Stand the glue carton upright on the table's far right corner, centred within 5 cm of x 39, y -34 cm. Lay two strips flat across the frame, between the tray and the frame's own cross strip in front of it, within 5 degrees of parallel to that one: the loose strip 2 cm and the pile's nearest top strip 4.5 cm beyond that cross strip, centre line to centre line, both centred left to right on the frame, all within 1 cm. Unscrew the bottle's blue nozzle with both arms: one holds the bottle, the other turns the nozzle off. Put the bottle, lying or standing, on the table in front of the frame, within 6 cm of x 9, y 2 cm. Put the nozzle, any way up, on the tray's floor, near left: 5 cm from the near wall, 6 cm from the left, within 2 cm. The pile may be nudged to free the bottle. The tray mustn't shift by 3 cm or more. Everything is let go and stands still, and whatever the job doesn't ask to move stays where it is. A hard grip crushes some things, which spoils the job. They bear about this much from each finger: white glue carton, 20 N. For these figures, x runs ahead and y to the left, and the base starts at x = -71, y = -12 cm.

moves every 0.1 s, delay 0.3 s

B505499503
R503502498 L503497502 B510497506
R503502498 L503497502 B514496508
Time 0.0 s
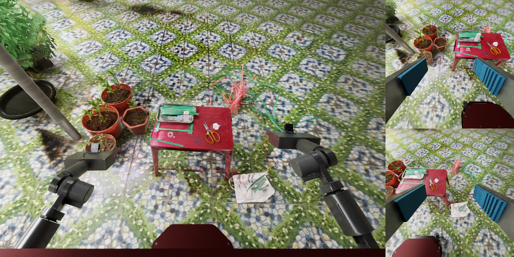C554 R592666365500567574600503497075e598626246 L404680352498568573600502501074e401629232 E500554

R502501499 L503498502 B517494509
L503498502 B517494510
L502498501 B517494510
B517494510
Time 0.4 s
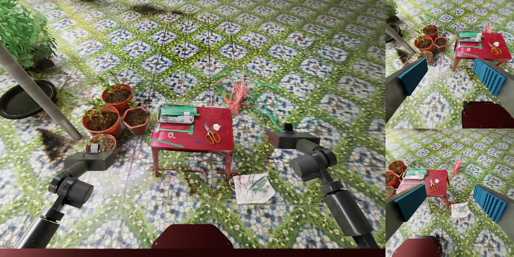C554 R586666369500567574600503498075e592626249 L398680355498568573600502501074e396629234 E500554

B517494510
B517494510
B517494510
B517494510
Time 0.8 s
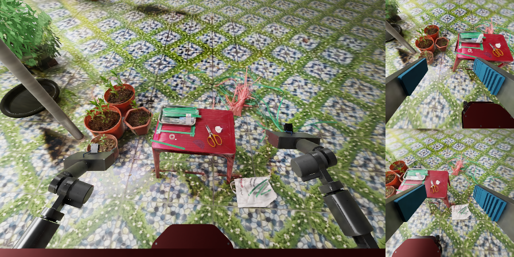C554 R592666366499567574600503499075e599627246 L404681350497568573600502502074e402629230 E500554

B517493510
B518493510
B518493510
B518494510
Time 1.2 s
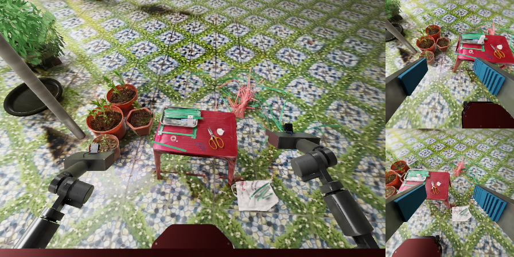C554 R591667366499567574600503499075e600627246 L404681349497568573600502503074e403629228 E500554

B517494510
B517494510
B517494510
B517494510
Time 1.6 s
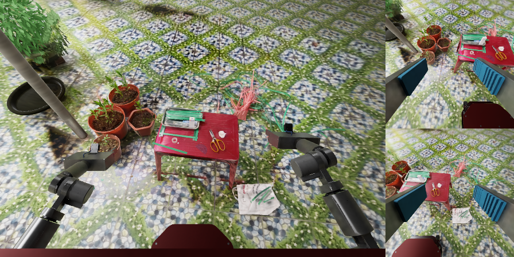C553 R591664368500567574600503498075e598625248 L404679353497568573600502502074e402627232 E500554

B517494510
B517494510
B517493510
B517493510
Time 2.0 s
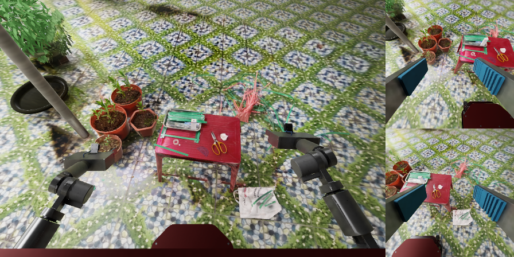C554 R591666370500567574600503498075e598626250 L404680355497568573600502502074e402629235 E500554

B517493510
B517494510
B517494510
B517494510
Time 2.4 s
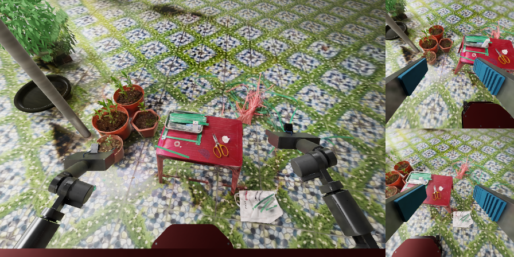C554 R593662369499567574600503499075e601622249 L406676352497568573600502503074e405625232 E500554

B517494510
B518494510
B518494510
B517493510
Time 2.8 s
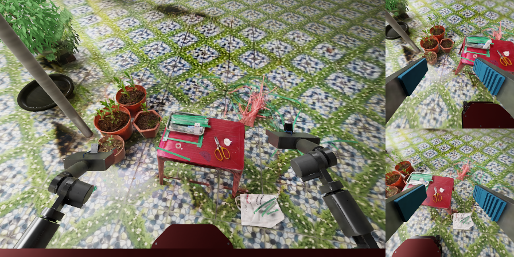C554 R590664367500567574600503498075e597624247 L402678353498568573600502501074e400627233 E500554

B517493510
B517493510
B517494510
B517494510
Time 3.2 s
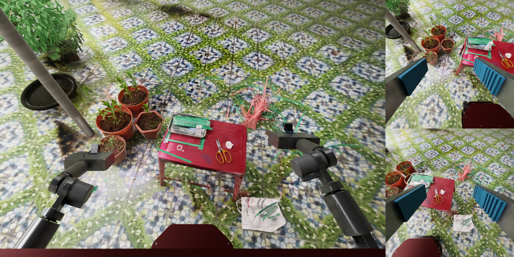C554 R593665369499567574600503499075e601625249 L405679352497568573600502503074e404628232 E500554

B517494510
B517494510
B517493510
B517493510
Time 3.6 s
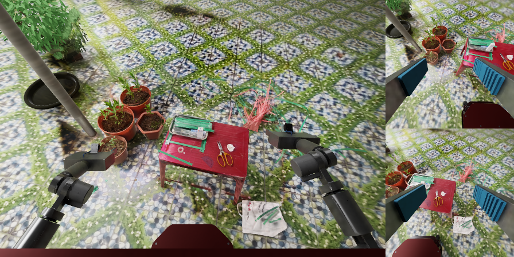C553 R592668368500567574600503498075e599628248 L405682353497568573600502502074e402631232 E500554

B517493510
B517494510
B517494510
B517494510
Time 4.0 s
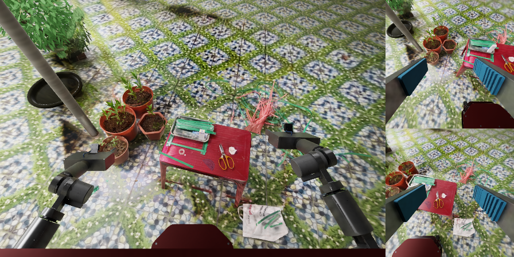C555 R591667370498567574600503500075e600627250 L404681352496568573600502503074e404629232 E500554

B517494510
B517494510
B517494510
B517493510
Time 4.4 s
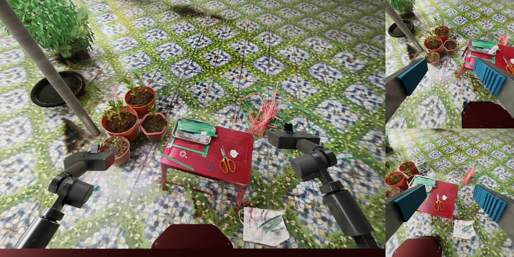C554 R591664367499567574600503498075e598624247 L404678352497568573600502502074e402627232 E500554

B517493510
B517493510
B517494510
B517494510
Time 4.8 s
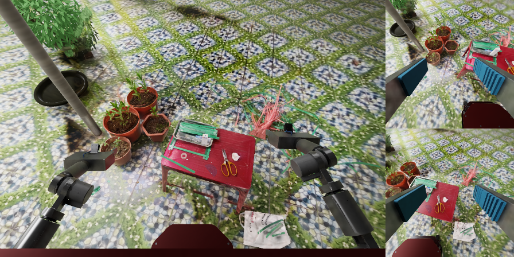C554 R592663365499567574600503499075e600623245 L405677349497568573600502502074e404626229 E500554

B517494510
B517493510
B517493510
B517493510
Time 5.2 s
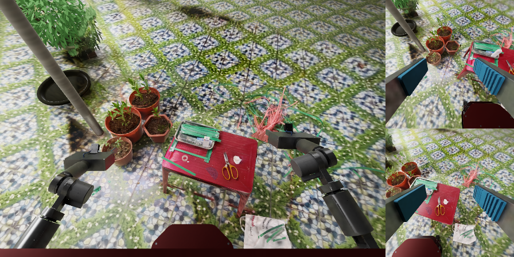C554 R592665366500567574600503498075e599625246 L404679351497568573600502502074e402627231 E500554

B517494510
B517494510
B517494510
B517494510
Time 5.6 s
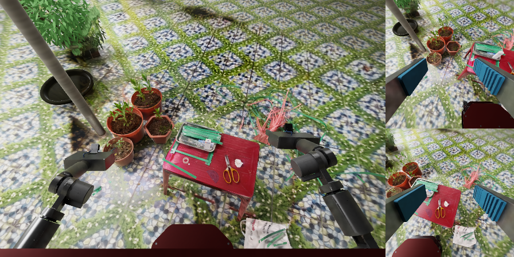C554 R591665367500567574600503498075e598625247 L404679352497568573600502502074e402627232 E500554

B517494510
B517493510
B517493510
B517493510
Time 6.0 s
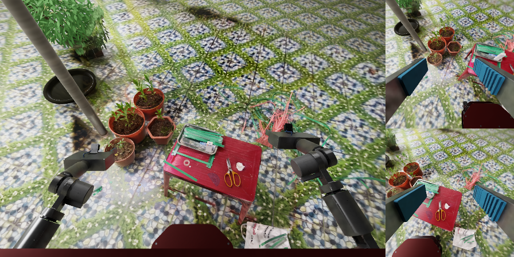C554 R594665370499567574600503499075e602626250 L407680354497568573600502502074e405628234 E500554

B517494510
B517494510
B517494510
B517494510
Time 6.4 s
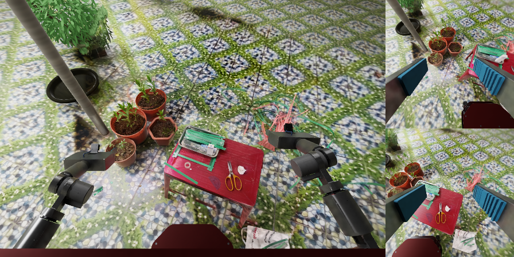C553 R591666364499567574600503499075e599626244 L404680348497568573600502502074e402629228 E500554

B517494510
B517494510
B517494510
B517494510
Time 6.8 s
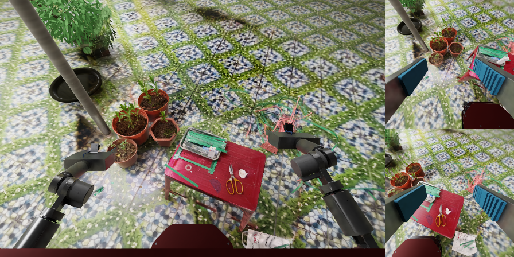C554 R593664367499567574600503499075e601624247 L406678351497568573600502502074e404627230 E500554

B517494510
B517494510
B517495510
B517495510
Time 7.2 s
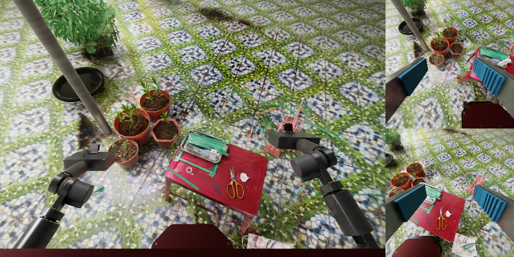C554 R592664367499567574600503499075e600624247 L405678352497568573600502502074e403626231 E500554

B517495510
B518495510
B518495510
B518495510
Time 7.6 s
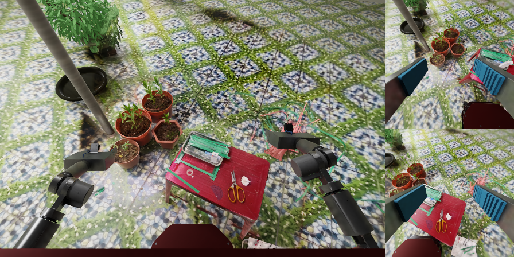C555 R590668368499567574600503498075e597628248 L402682354497568573600502502074e400631233 E500554

B518495510
B518495510
B518496510
B517496510
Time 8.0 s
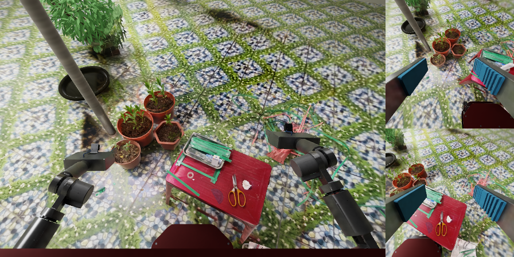C554 R592666367499567574600503499075e599626247 L404680352497568573600502502074e403629231 E500554

B517496510
B517495510
B518495510
B518495510
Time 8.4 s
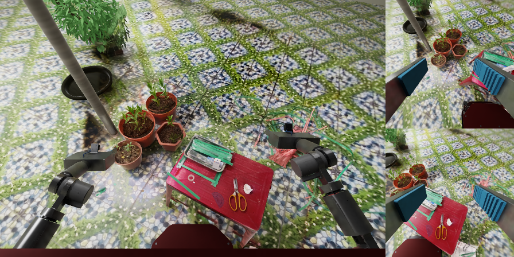C554 R590664366500567574600503498075e596624246 L402679353498568573600502501074e399627232 E500554

B518495510
B518496510
B517496510
B517496510
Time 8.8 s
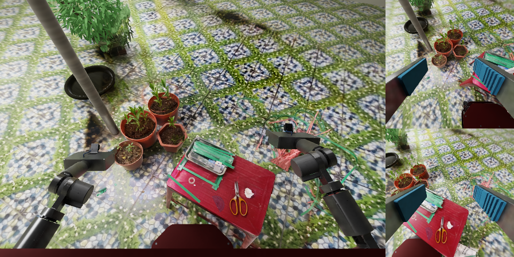C554 R596667364500567574600503497075e601627244 L408681352498568573600502500074e404629232 E500554

B517495510
B518495510
B518495510
B518495510
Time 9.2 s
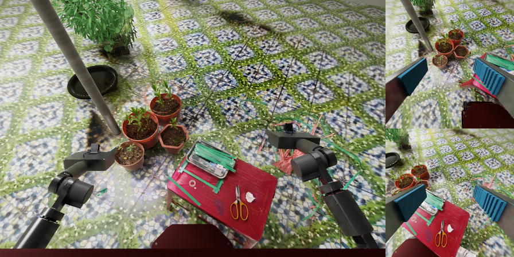C554 R595666365500567574600503498075e602626246 L408680351498568573600502501074e406629231 E500554

B518495510
B518496510
B518496510
B518496510
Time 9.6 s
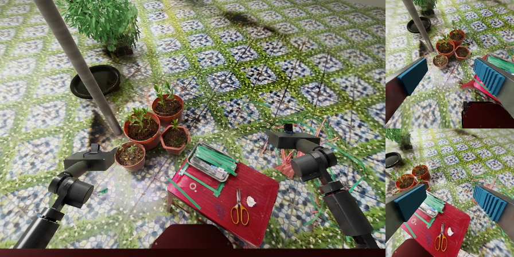C554 R590667370500567574600503498075e597627250 L402681355497568573600502502074e400630234 E500554

B517495510
B517495510
B517495510
B518495510
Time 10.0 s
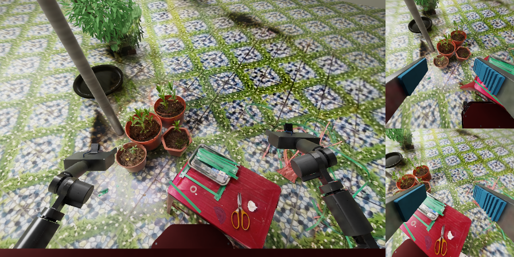C553 R594662371499567574600503499075e602622251 L407677355497568573600502502074e405625234 E500554

B518495510
B518495510
B518495510
B518496510
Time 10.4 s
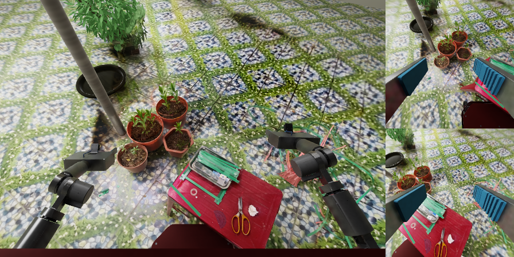C554 R592661368500567574600503498075e599621248 L404676353497568573600502502074e402624233 E500554

B518496510
B517496510
B517495510
B517495510
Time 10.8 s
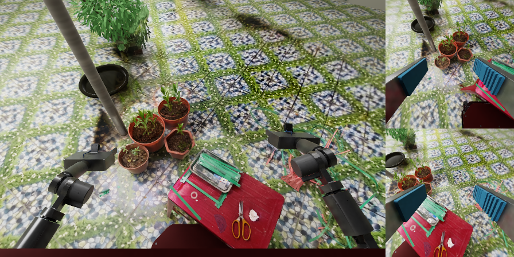C554 R591661365499567574600503499075e599621245 L404675349497568573600502502074e402623228 E500554

B518495510
B518495510
B518495510
B518495510
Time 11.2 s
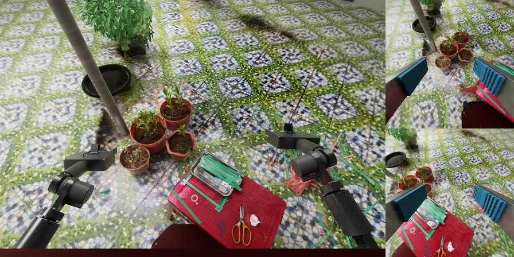C554 R591663369499567574600503500075e599623249 L404678351496568573600502503074e403626231 E500554

B518495510
B518495510
B513497507
B508498504
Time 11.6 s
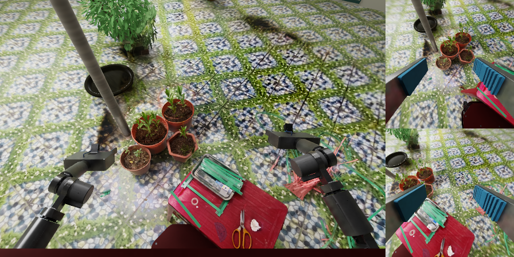C554 R589667366500567574600503498075e596627246 L401681352498568573600502501074e399630231 E500554

hold
hold
hold
hold
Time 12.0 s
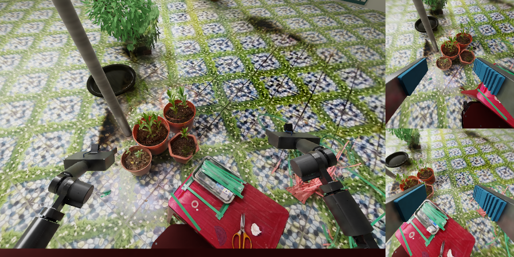C555 R590673361499567574600503498075e597633241 L403687346497568573600502502074e401635225 E500554

R497505498499501500481 L503505502500502500461
R494510496499502500481 L506509503499503501461
R493511496499502500494e507499498 L507510502499504501484
R494511496e511498500 L508510502499504500500
R496512495499501500500 L507511502499504500500
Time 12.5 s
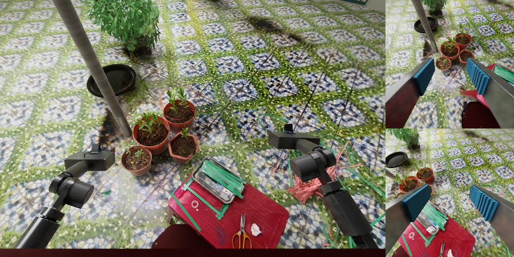C555 R590675360501568574600503496058e597633240 L404689346498568573600502500039e400635226 E500554

R494512495498502501500 L507510503499504501500
R493511496 L507510503499504501500
R495509496499501500500 L506508503499503501500
R495510496499502500500 L506509502499503501500
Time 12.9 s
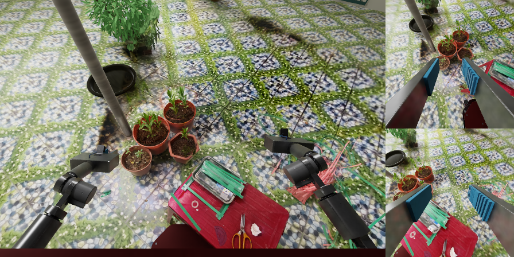C555 R587680358502569572600504494058e597633239 L407694347503570572600503494036e398635228 E500554

R494511496499502500500e497500500 L508510503499504500500
R493511496498502500500e498500500 L507510503499504500500
R494511496 L507510503499504501500
R495511495499502500500 L507510502499504501500
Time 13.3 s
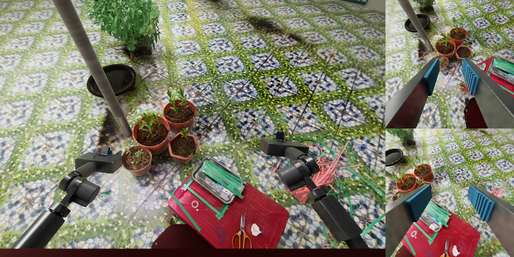C555 R584684356503570571600504491057e594633239 L410698348506571570599504488036e397635231 E500554

R494511495 L507510503499504500500
R493511496499502501500 L507510503499504500500
R495509497 L506508502499503501500
R495509496499501500500 L506508502499503501500
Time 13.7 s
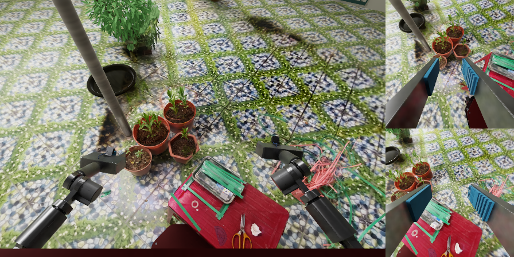C555 R582689354505572570599503489057e592634238 L413703349510572569598504482036e396634234 E500554

R495511496498502500500 L507510503499504501500
R494512496 L508510503499504500500
R494511496499502500500 L507510503499504500500
R493511496498502501500 L507510503499504501500
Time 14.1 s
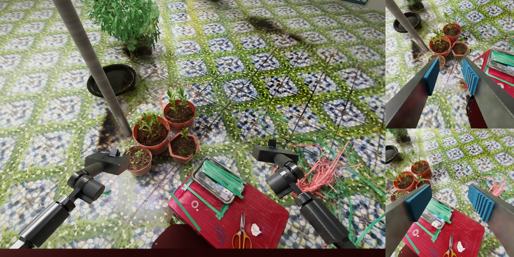C555 R580694352507573568599504486057e589634238 L416707350512573567597505476036e395634238 E500554

R493511496 L508510503499504501500
R494511496499502500500 L507510503499504501500
R495509496 L506508502500503500500
R495510496499501500500 L506508503500503500500
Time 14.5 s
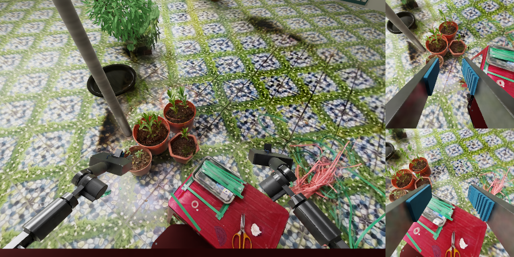C555 R577699351508575566599505484057e586634238 L419712351516575565595506470036e395633242 E500554

R494511496499502501500e501499504 L507510503499504501500
R493511496499502501500e501499504 L508509503499504501500
R495511496498501500500 L507510503499504500500
R494511496498502500500 L507510503499504500500
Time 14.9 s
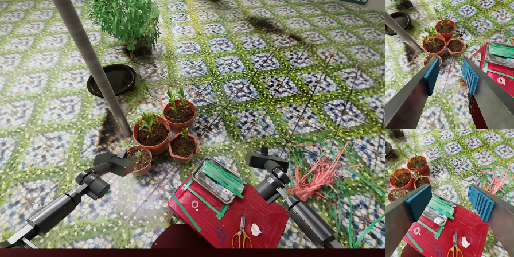C555 R574704348509576564598505480057e584634238 L422716352519575563594506465036e395632246 E500554

R494511496 L508509503499504501500
R494511496499501500500 L508510503499504501500
R495509497 L506508503
R495509497499502500500 L506508503499503500500
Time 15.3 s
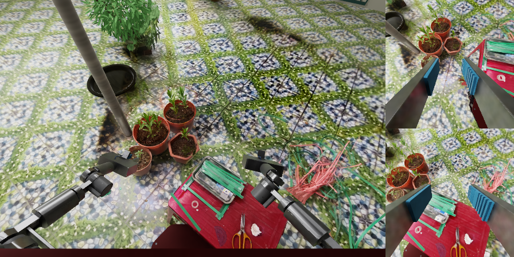C555 R572709347511577562597505477057e583633240 L425721353522577560591506459036e396630252 E500554

R494511496e500498507 L508509503499504500500
R493511496499502501500e502498507 L508509504499504501500
R496511496 L508510503499504501500
R495511497498501500500 L508509503499504500500
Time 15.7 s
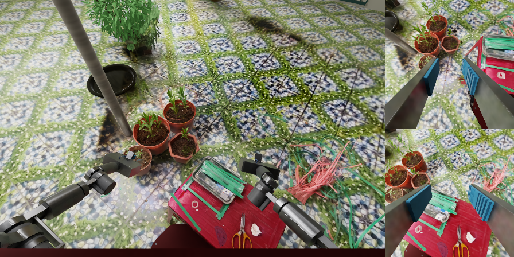C555 R569714345512578561597505475057e581633241 L428725354524578558589506455036e398627260 E500554

R494512496498502500500 L508509503499504500500
R493511497 L507508505500504501500
R495509497499501500500 L507505507500504501500
R495512496498502500500 L506510503499503501500
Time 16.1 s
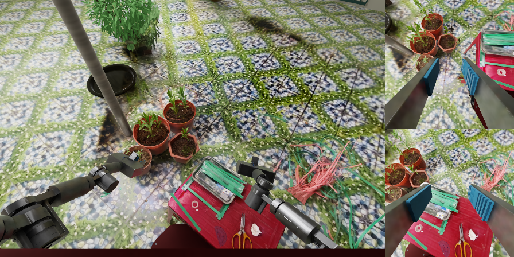C555 R568719343514580559596505471057e580633243 L431731354527579554586505450035e401623269 E500554

R494513496 L506512502499504501500
R494513496499502501500e505522500 L507513502499504500500
R495514496e505523501 L506513502499504501500
R496514496499502500500 L506512502499504501500
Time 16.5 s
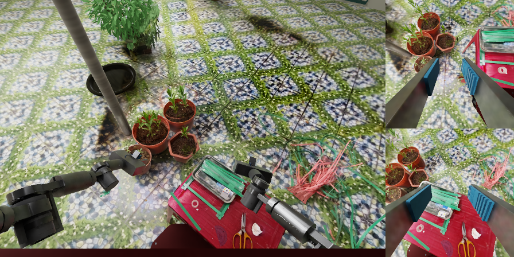C554 R567713349514581557595504470057e580628250 L436724363529580552583506445035e404614281 E500554

R495514495498502500500 L506513502499504501500
R494515495498502500500 L506513503499504501500
R495513497 L506511503499503500500
R496513497499501500500e504515504 L505511502499503500500
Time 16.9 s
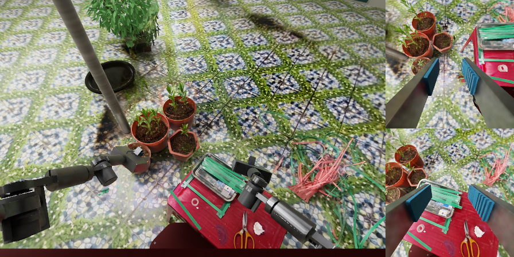C554 R566705344516582555594505466057e581623247 L440715362532581549579506439035e400606282 E500554

R495512496499502501500e506521503 L507510502498503500500
R495514496499502501500 L507513503498503500500
R495514496498502500500 L507513503499504500500
R495514496e497503506 L507512503499503500500e534508501
